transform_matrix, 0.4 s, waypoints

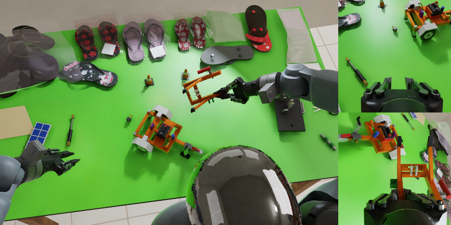R 517 -172 140, 34 68 -65, 72 26 64, 12. L 387 348 108, 35 -45 -82, -81 -58 -3, 30. Camera -38 104 1206, 43 -8 -90, -18 -98 0
right matrix: -0.607 0.718 0.340 0.517 0.688 0.262 0.677 -0.172 0.397 0.645 -0.653 0.140; gripper: 0.012
left matrix: 0.462 -0.814 0.353 0.387 -0.678 -0.580 -0.451 0.348 0.572 -0.031 -0.820 0.108; gripper: 0.030

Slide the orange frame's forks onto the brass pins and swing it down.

right matrix: -0.850 0.380 0.364 0.512 0.524 0.553 0.647 -0.109 0.044 0.742 -0.669 0.179; gripper: 0.000
left matrix: 0.448 -0.875 0.184 0.405 -0.813 -0.484 -0.323 0.476 0.372 -0.005 -0.928 0.066; gripper: 0.029
